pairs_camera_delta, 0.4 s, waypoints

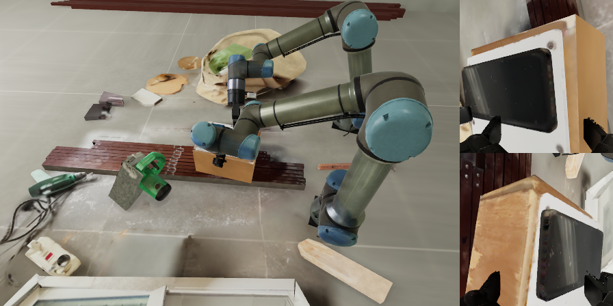R 24 -94 1171, -2 100 -7, -3 -7 -100, 88. L -11 -14 1079, 21 13 97, -26 96 -8, 88. Camera 970, 0 -69 -72

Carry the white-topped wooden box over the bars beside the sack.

R: position x=+2 y=-16 z=+7 rotation rx=+0.0 ry=-0.7 rz=+0.6 grip=-1 | L: position x=+2 y=-17 z=+14 rotation rx=+0.5 ry=+0.2 rz=+0.1
